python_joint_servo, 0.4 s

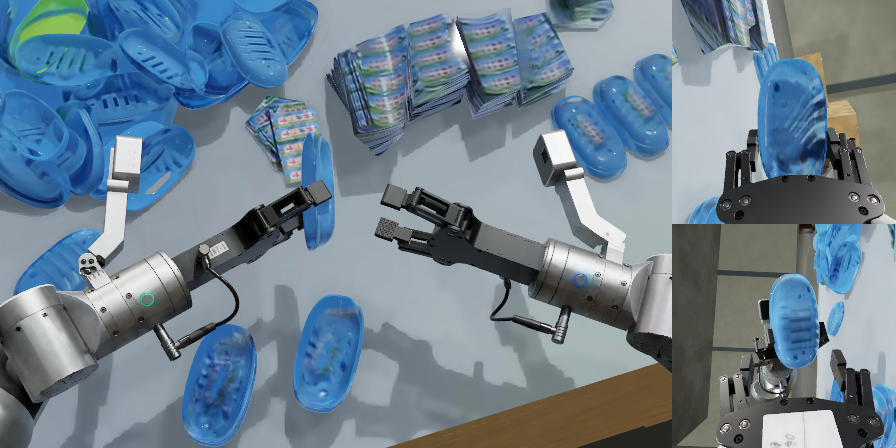R joints 2 45 -31 -95 118 24 21, 445 -90 133, 61 79 4, 9 -1 -100, 69. L joints -45 40 71 -80 -121 28 -21, 479 -13 128, 32 -94 -14, -19 -21 96, 59. Camera 119 64 816, 44 -13 -89, -28 -96 0
right.servo_j([0.041, 0.781, -0.539, -1.660, 2.066, 0.423, 0.366])
right.gripper.move(0.069)
left.servo_j([-0.777, 0.697, 1.236, -1.398, -2.117, 0.493, -0.366])
left.gripper.move(0.059)

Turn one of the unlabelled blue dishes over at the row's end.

right.gripper.move(0.070)
left.servo_j([-0.695, 0.683, 1.220, -1.412, -2.174, 0.448, -0.436])
left.gripper.move(0.018)
